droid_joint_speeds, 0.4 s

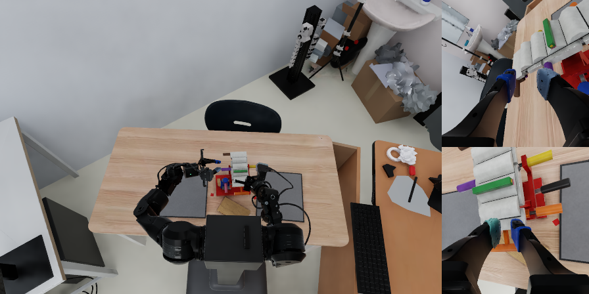R joints 3 9 -12 122 19 -27 -77, 285 -75 208, 57 27 -78, -8 -92 -38, 8. L joints -42 -41 57 65 13 -20 -49, 351 54 215, 31 -92 -25, -70 -4 -71, 23. Camera -111 17 1246, 47 2 -88, 2 -100 -2

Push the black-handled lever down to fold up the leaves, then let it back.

[0.32, 0.12, 0.42, -0.51, 0.67, -0.01, -0.31, 0.92, 0.00, 0.00, 0.00, 0.00, 0.00, 0.00, 0.00, 0.75]
